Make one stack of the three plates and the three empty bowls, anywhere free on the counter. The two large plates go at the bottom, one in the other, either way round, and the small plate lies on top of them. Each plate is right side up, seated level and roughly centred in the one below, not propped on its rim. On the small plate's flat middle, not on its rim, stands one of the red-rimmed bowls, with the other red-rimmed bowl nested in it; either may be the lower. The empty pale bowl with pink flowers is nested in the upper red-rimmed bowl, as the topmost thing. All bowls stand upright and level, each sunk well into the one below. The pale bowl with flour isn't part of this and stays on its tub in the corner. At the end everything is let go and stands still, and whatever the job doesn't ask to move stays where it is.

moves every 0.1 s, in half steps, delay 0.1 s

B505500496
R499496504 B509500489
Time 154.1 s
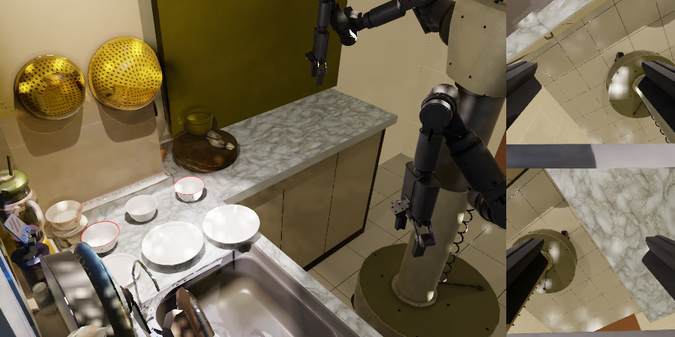C535 R563663633498600500487500599078e598625669 L594679422506600499485502599078e634643412 E500541

R499496504 B513500484
B516500482
B516500480
B517500479
B517501479
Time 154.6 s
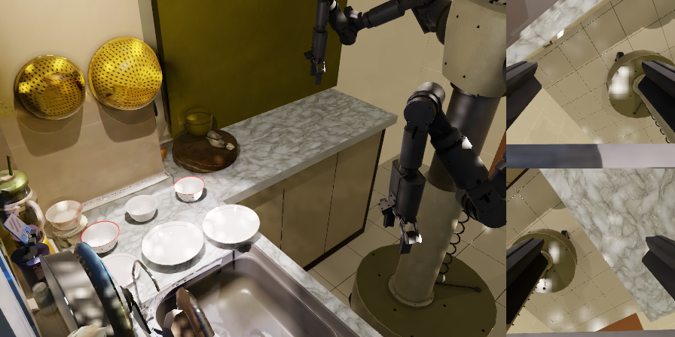C535 R562663636498600500490500600078e598625672 L586679425506600499488502599078e627643413 E500541

B517501479
B517501479
B516500479
B516500479
B516500479
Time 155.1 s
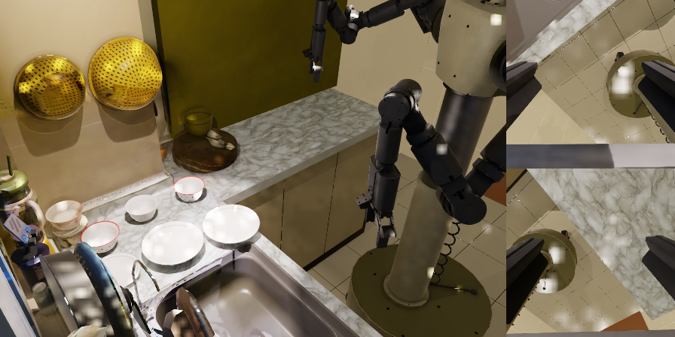C535 R562663642498600500495500600078e599625675 L575679429506600499493502600078e615643415 E500541

B517500479
B517500479
B517500479
B517500479
B517500479
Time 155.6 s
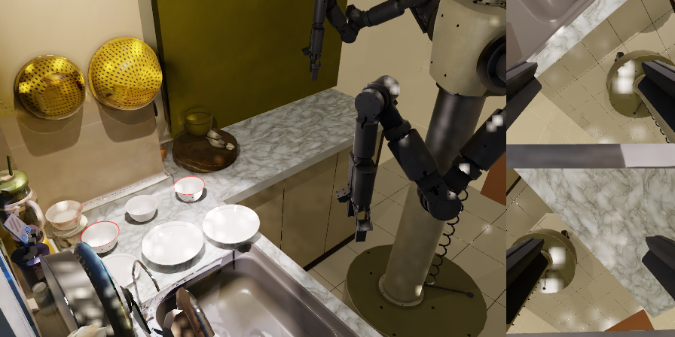C535 R562663648498600500501500600078e601625679 L563679435506600498499502600078e602643419 E500541

B517500479
B517500479
B517500479
B516499479
B516499479
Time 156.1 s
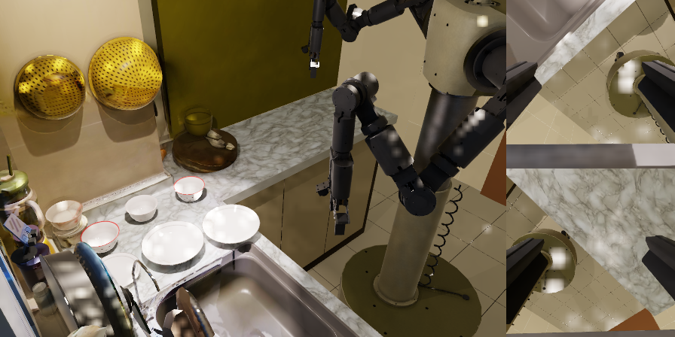C535 R562663653498600500505500600078e602625682 L553679440506600498503502600078e591643422 E500541

B516499479
B517500479
B517500479
B517500479
B517500479
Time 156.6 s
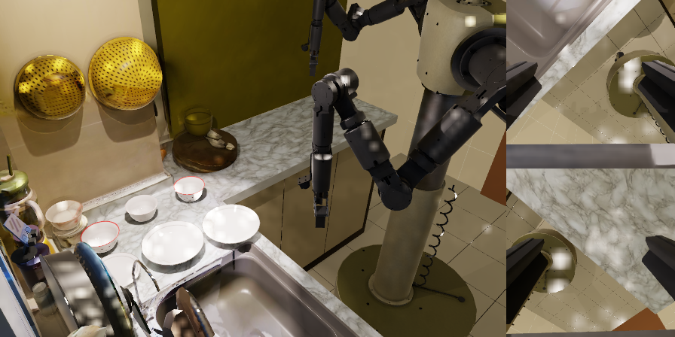C535 R562663659498600500510500599078e604625686 L542679447506600498508502600078e580643427 E500541

B517500479
B517500479
B517500479
B517500479
B517500479
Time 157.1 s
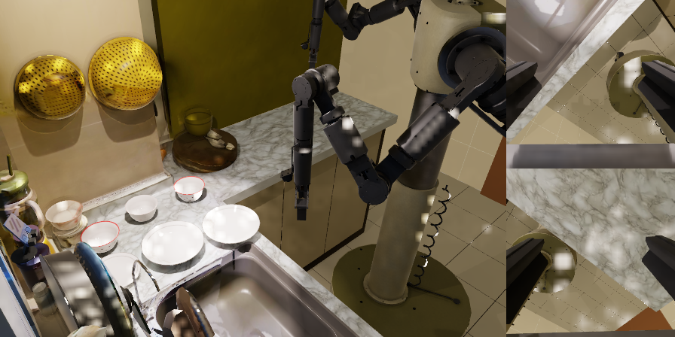C535 R563663665498600500516500599078e606625690 L531679454505600498514502599078e567643432 E500541

B517500479
B517500479
B517500479
B517500479
B517500479
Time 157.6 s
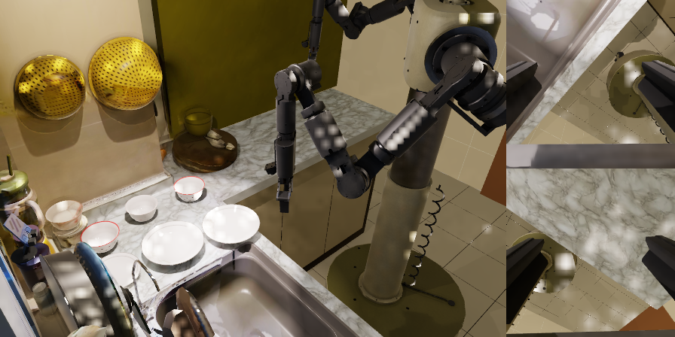C535 R563663670498600500521500598078e608625693 L522679461505600497518502598078e558643437 E500541

B517500479
B517500479
B516500479
B517499479
B516499479
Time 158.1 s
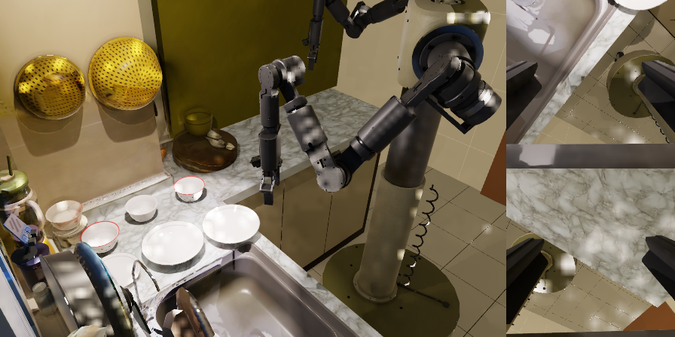C535 R565663675498600501525500597078e610625696 L513679469505600497523502597078e547643443 E500541

B517500479
B517500479
B517500479
B517500479
B517500479
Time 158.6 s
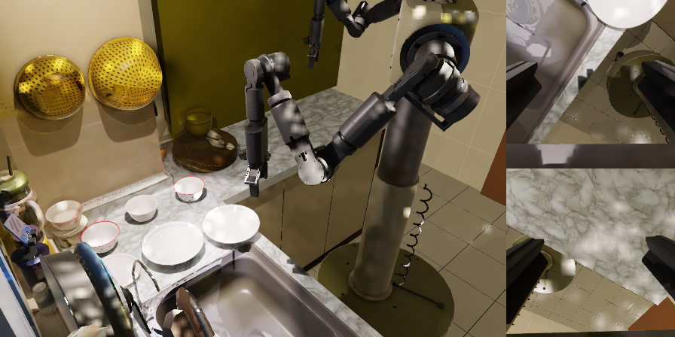C535 R566663681498600501530500595078e613625699 L504679477505600497528502596078e537643450 E500541

B517500479
B517500479
B517500479
B517500479
B517500479
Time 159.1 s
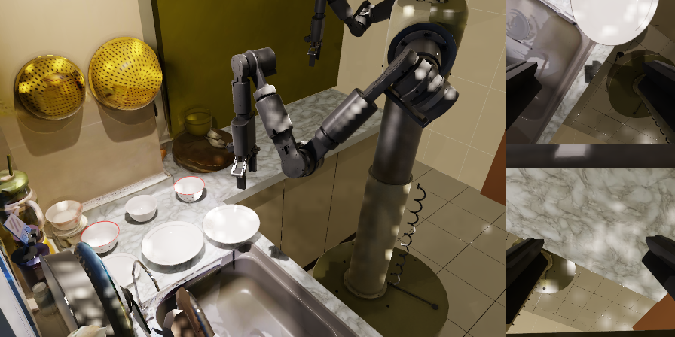C535 R568663686498600501535500594078e616625702 L496679486505600497533502594078e527643457 E500541

B517500479
B517500479
B517500479
B517500479
B516500479
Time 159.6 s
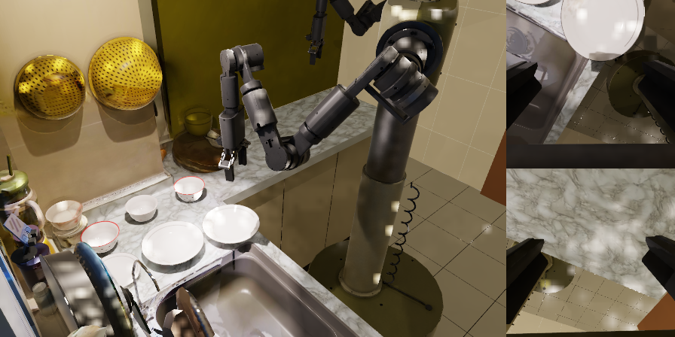C535 R570663691498600501540500592078e618625705 L487679495505600496538502593078e517643465 E500541

B516500479
B516500479
B517500479
B517500479
B517500479
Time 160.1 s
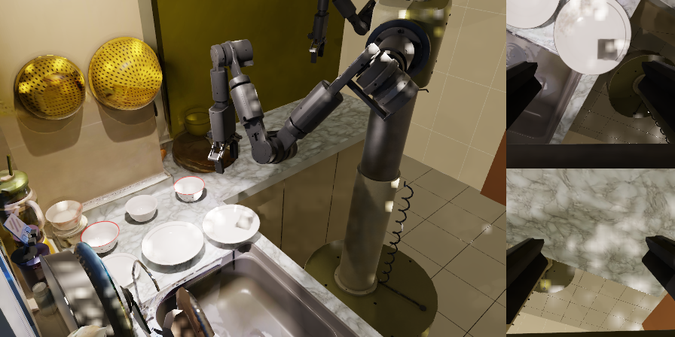C535 R572663696498600501544500590078e621625707 L480679504504600496542502591078e508643473 E500541

B517501479
B517501479
B517501479
B517500479
B513500485
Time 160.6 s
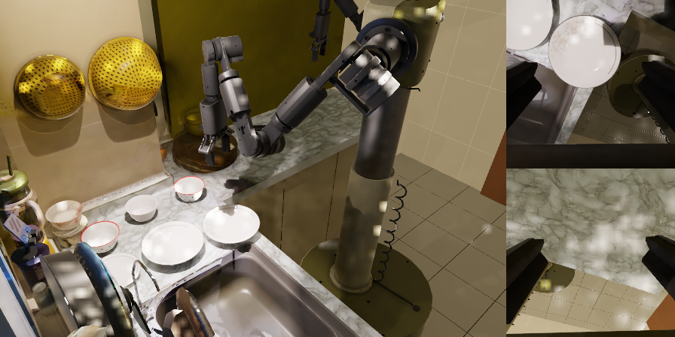C535 R575663702498600501549500587078e624625709 L472679515504600496547502588078e499643481 E500541

B508500490
B504500494
hold
hold
hold
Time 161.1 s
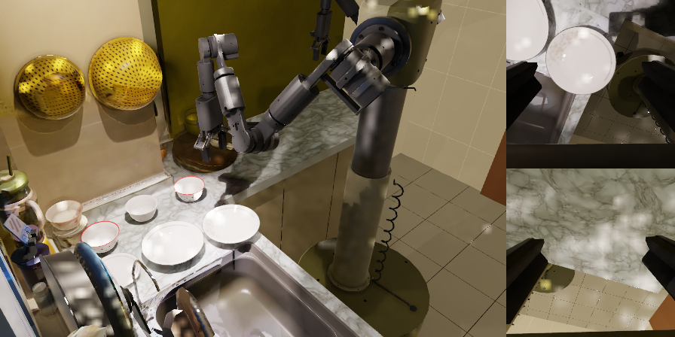C535 R576663703498600501551500586078e626625710 L470679519504600496549502587078e496643485 E502542

hold
E757547
E757547
E712517
E641501
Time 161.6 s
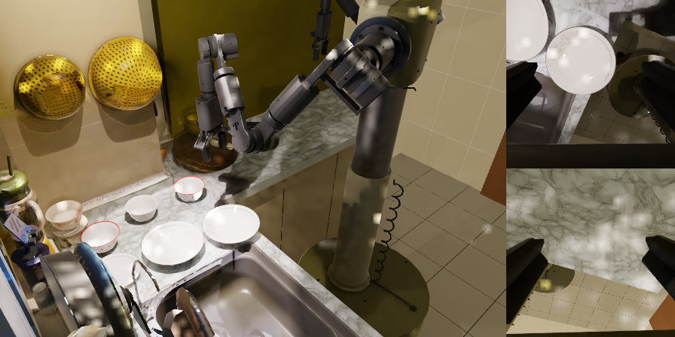C535 R576663703498600501551500586078e626625710 L470679519504600496549502587078e495643485 E529550

E570501
E517500
hold
hold
L496506499497500501460
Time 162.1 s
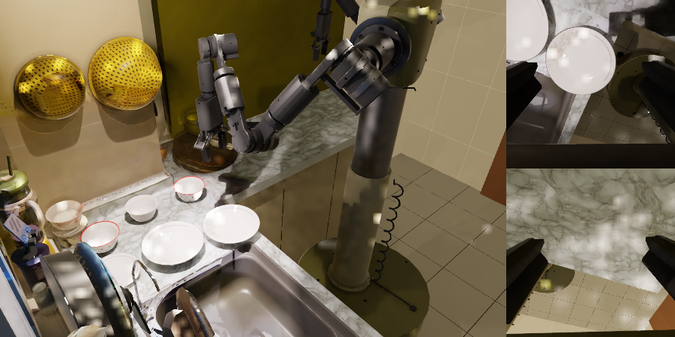C535 R576663703498600501551500586078e626625710 L470679519504600496549502587078e495643485 E551550

L493514497494498504460
L486530493488496508460
L478544490483496511472e495498474
L471562485476496512491e494498476
L464574482472494517500
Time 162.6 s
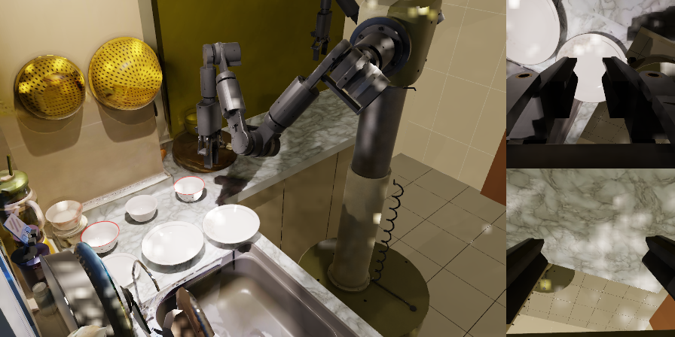C535 R576663703498600501551500586078e626625710 L466687517497599485546514588022e495643483 E551550

L460582481470494519500
L460584481468494518500
L459582483468494518500
L460584481466494517500
L461578483468494518500
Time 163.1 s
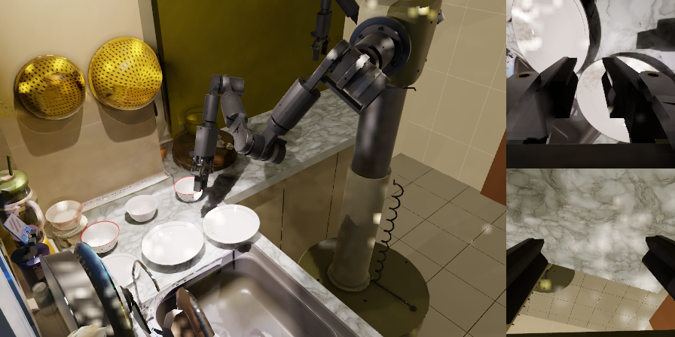C535 R576663703498600501551500586078e626625710 L455709512484589456536546581022e497645488 E551550

L463576486468496516500
L468562488474496512500
L478550492479496509500
L482532496487498506500
L489518500492500504500
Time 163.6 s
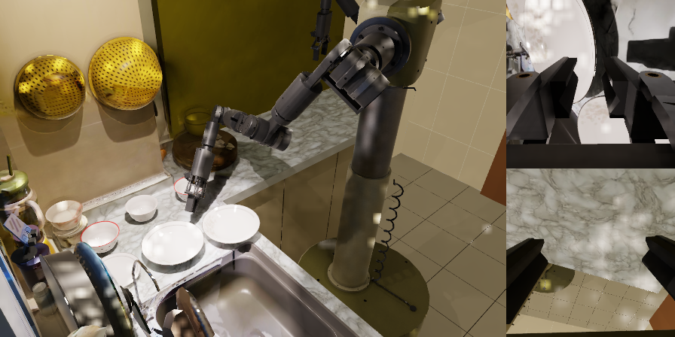C535 R576663703498600501551500586078e626625710 L447727508477573436526568568022e501643505 E551550

L493506502
hold
hold
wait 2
L498506493
L496512488
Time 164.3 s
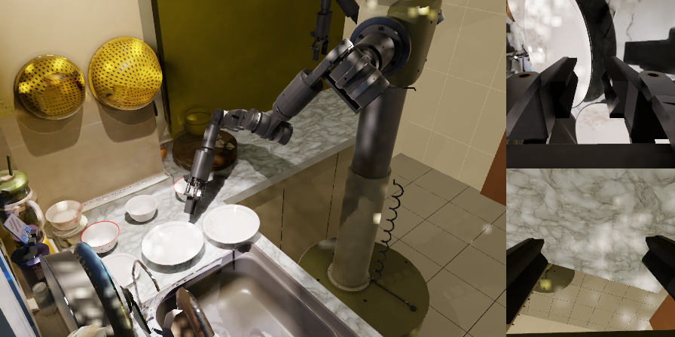C535 R576663703498600501551500586078e626625710 L446728508475571434525570567022e502642510 E551550

L491524473
L489534462
L489530466
L491522473
L492514480
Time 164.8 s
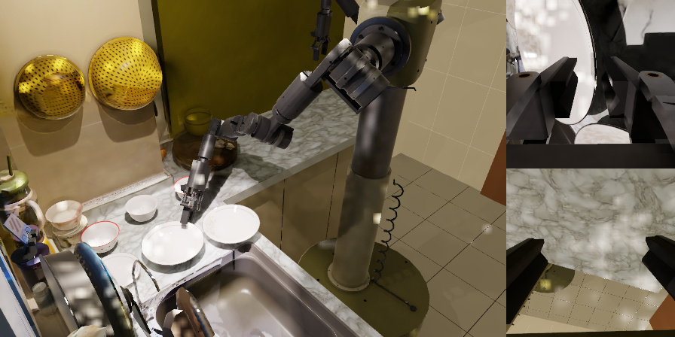C535 R576663703498600501551500586078e626625710 L443735501475571434524571567022e502643507 E551550

L496512483e508510496
L497506490e509508499
hold
hold
hold
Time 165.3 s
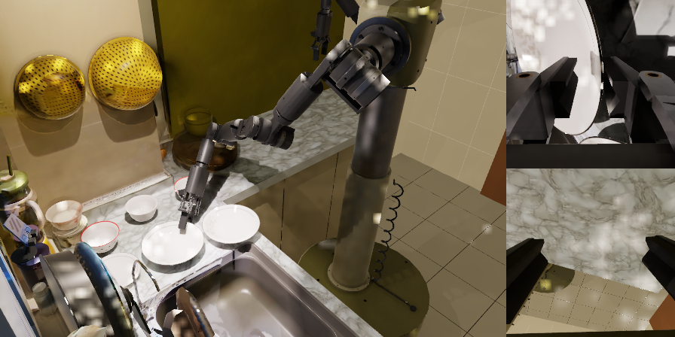C535 R576663703498600501551500586078e626625710 L442737498475571434524571566022e502645506 E551550

hold
L500500500500500500478
L499500502500500500478
L500500500500500500488
L502500501500500500495
L500500500500500500495
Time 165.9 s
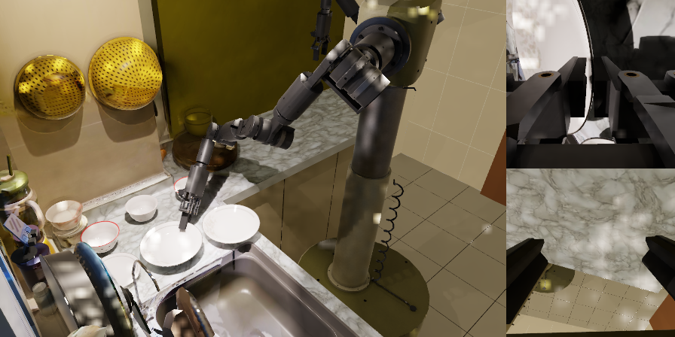C535 R576663703498600501551500586078e626625710 L442736498475570433524571566005e502645506 E551550

L500500500500500500495
L500490500
L502482501
L509464503
L516448508
L538442518500502500496
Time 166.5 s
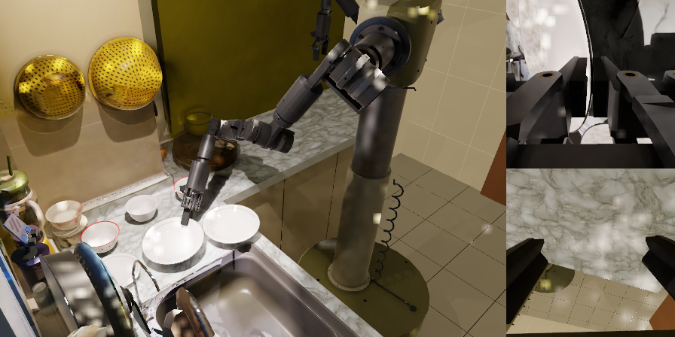C535 R576663703498600501551500586078e626625710 L444732500475571434525570567004e503647502 E551550

L558438528499504502496
L577456535497506501496
L589476542498506499496
L595492544498504499496
L594502546497506501496
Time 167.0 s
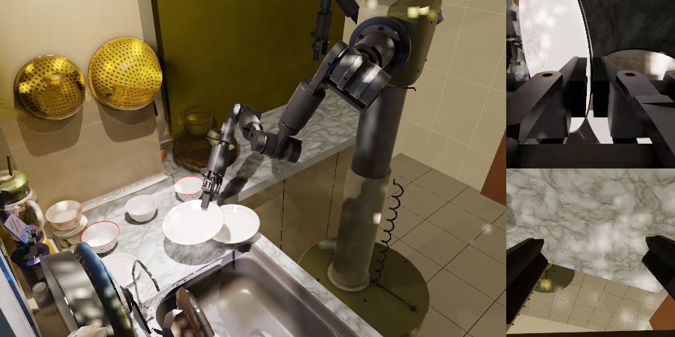C535 R576663703498600501551500586078e626625710 L462720508473570434527571565004e509653499 E551550

L592508545497506501496e568534530
L591512542500506500496e571532533
L577510535
L564512528497502501496
L540506519
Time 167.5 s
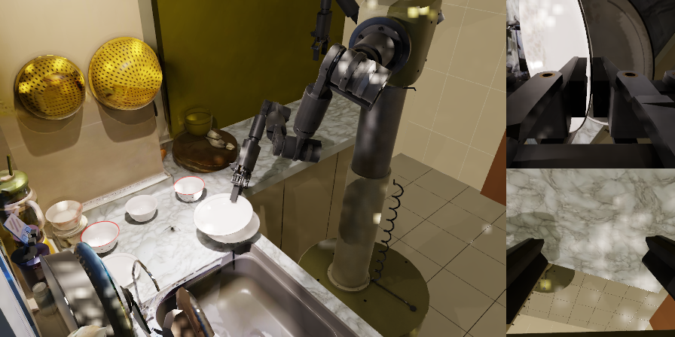C535 R576663703498600501551500586078e626625710 L485723519469570435530572563004e523660506 E551550

L523502513500502500496
L509500505
Le512504502
Le510504502
hold
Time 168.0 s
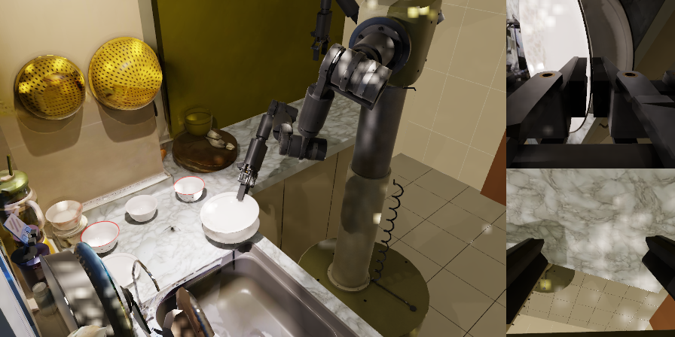C535 R576663703498600501551500586078e626625710 L489724522468569435531572562004e527661509 E551550

hold
hold
hold
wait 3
L501504498501500503496
L501510496503500503496
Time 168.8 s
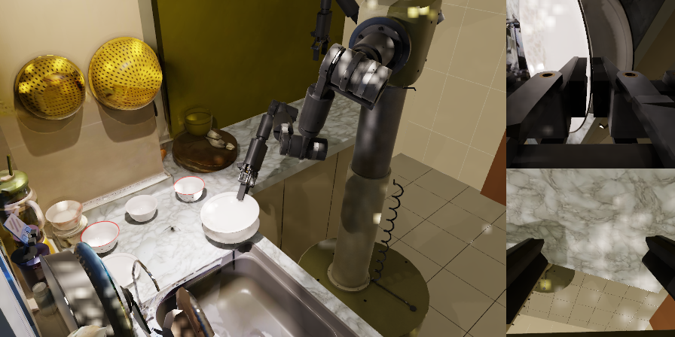C535 R576663703498600501551500586078e626625710 L489724522468569435530572562004e528662509 E551550

L503520497504500501496
L501526496506500502496
L501524498
L501518498
L500510500e512504502
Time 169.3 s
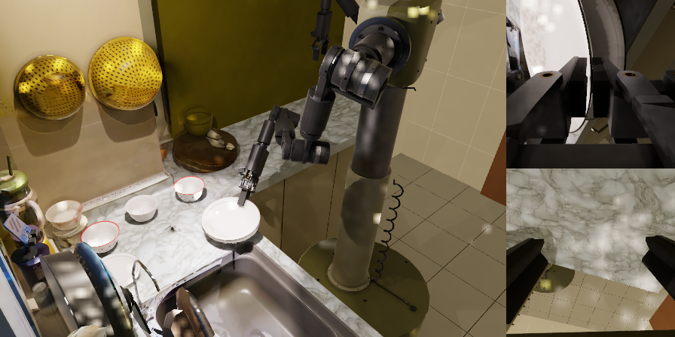C535 R576663703498600501551500586078e626625710 L490729521467571438529570565004e529663506 E551550

Le512502502
hold
hold
hold
hold
L500498500500500500517
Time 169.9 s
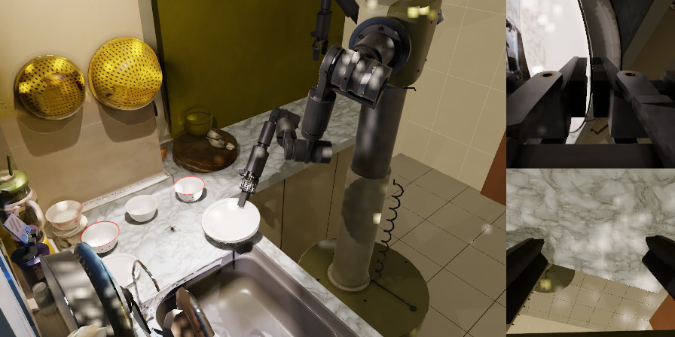C535 R576663703498600501551500586078e626625710 L490730521467571438529570565004e531664506 E551550

L500498500500500500517
L500500500500500500515
L500500500500500500505
hold
hold
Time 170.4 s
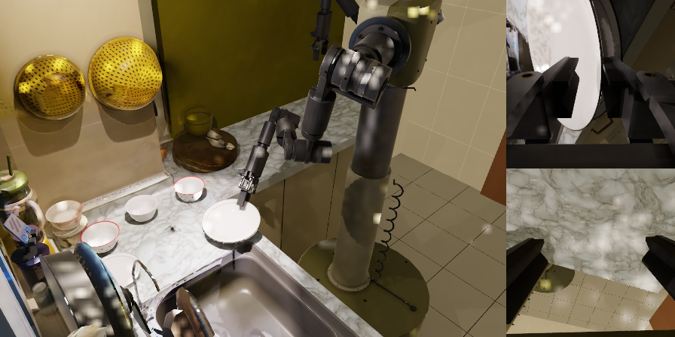C535 R576663703498600501551500586078e626625710 L490730521467571438529571565019e531664506 E551550

hold
L502500501504500500500
L501500503508500496500
L501500503518500492500
L502500505528500487500
L504500508533500485500
L505502508539500482500
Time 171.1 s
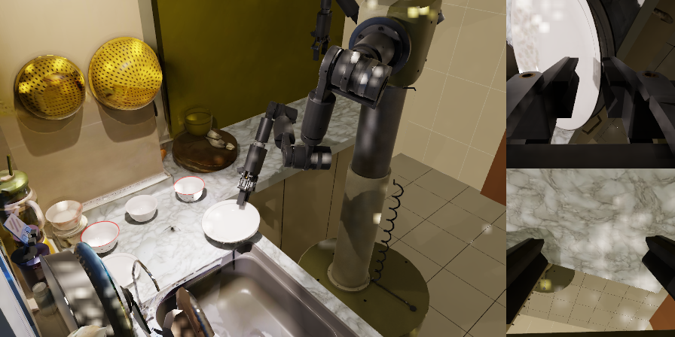C535 R576663704498600501551500586078e626625710 L490730523472582450534557575019e530666498 E551550

L504500506533500485500
L504498506528500489500
L505482508515500493500
L508466512
L497462507
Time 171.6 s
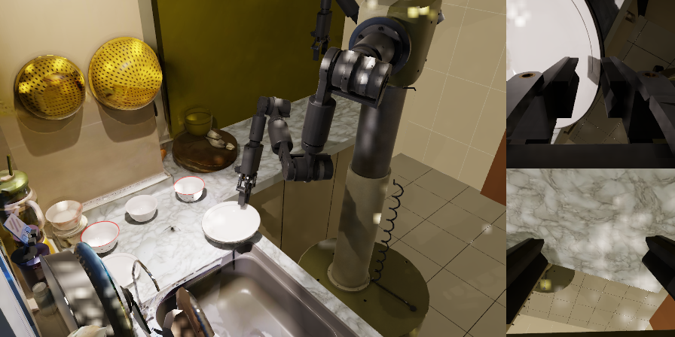C535 R576663703498600501551500586078e626625710 L492728524482593469538535585019e529668487 E551550

L484464498
L463478480502504501500
L445492465500508500500
L422496445497508501500
L406496437497510501500
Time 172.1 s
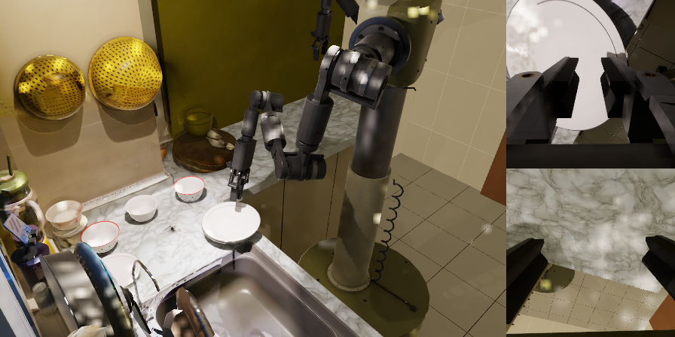C535 R576663704498600501551500586078e626625710 L483722519481593470542535583019e523665484 E551550

L399496433497510501500
L397496432497510501500
L395498431497510501500
L396498429497510501500
L396502429497510501500
